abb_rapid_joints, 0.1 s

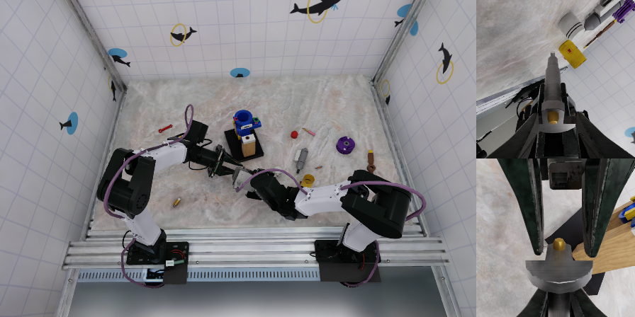R joints 63 91 32 26 26 -29, 250 5 85, 75 46 -48, 66 -43 62, 16. L joints -23 100 54 -20 61 -73, 260 42 105, -15 -88 -44, 66 -42 62, 27. Camera -174 2 945, 49 4 -87, 0 -100 -4
T_ROB_R: MoveAbsJ [63.1,90.8,32.1,26.1,26.1,-28.6], vmax, fine, tool0;
T_ROB_R: g_MoveTo 15.7;
T_ROB_L: MoveAbsJ [-22.7,99.6,53.5,-20.4,61.3,-73.0], vmax, fine, tool0;
T_ROB_L: g_MoveTo 27.5;

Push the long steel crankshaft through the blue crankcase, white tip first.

T_ROB_R: g_MoveTo 0.0;
T_ROB_L: MoveAbsJ [-22.7,100.3,53.5,-19.4,59.4,-73.5], vmax, fine, tool0;
T_ROB_L: g_MoveTo 27.8;
